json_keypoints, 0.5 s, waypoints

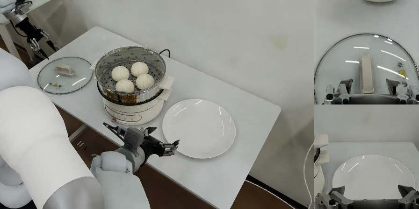R 334 -313 223, 87 0 -50, 1 -100 0, 90. L 448 454 133, 16 -49 -86, -97 -25 -4, 61. Camera -96 -581 966, 53 38 -76, 58 -81 0
{"right": {"points": [229.8, -313.8, 283.2, 333.4, -258.2, 223.1, 334.3, -368.2, 223.6]}, "left": {"points": [429.4, 513.0, 235.8, 409.3, 444.0, 131.6, 487.4, 463.9, 134.5]}}

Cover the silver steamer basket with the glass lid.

{"right": {"points": [229.7, -313.6, 283.1, 333.3, -258.1, 223.0, 334.1, -368.4, 223.6]}, "left": {"points": [445.7, 517.4, 236.9, 417.4, 451.4, 132.7, 496.2, 466.1, 132.9]}}
